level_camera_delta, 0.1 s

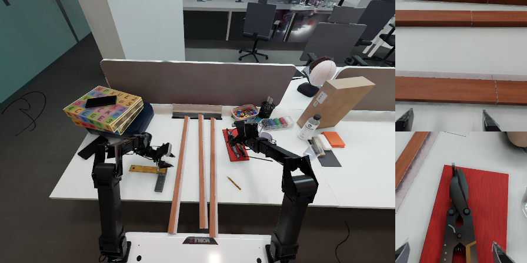R 231 728 587, -18 69 70, 97 -1 26, 68. L -123 774 457, 82 57 -4, -4 -2 -100, 53. Camera 813, 1 76 66, 100 -2 0

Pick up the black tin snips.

R500500500500500500501 L500500500500500500499
